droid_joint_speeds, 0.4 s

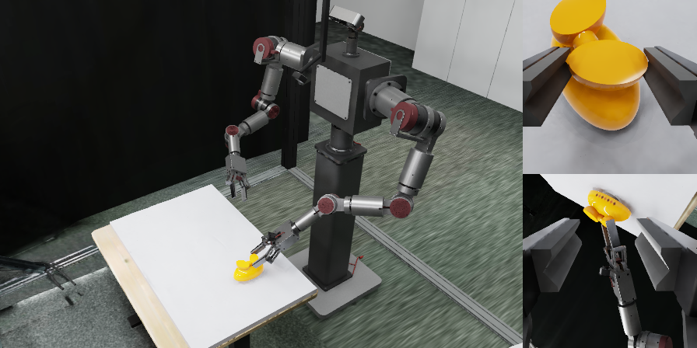R joints 105 -88 -80 -63 74 56 54, 432 -75 137, 41 82 -39, -82 16 -54, 41. L joints 67 82 -47 -71 6 38 -43, 539 205 65, 65 -35 -67, -45 -89 2, 51. Camera 1247 1303 1346, -46 -68 -56, -83 56 0

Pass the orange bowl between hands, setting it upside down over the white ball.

[0.00, 0.00, 0.00, 0.00, 0.00, 0.00, 0.00, 0.50, 0.00, 0.00, 0.00, 0.00, 0.01, 0.00, 0.00, 0.79]
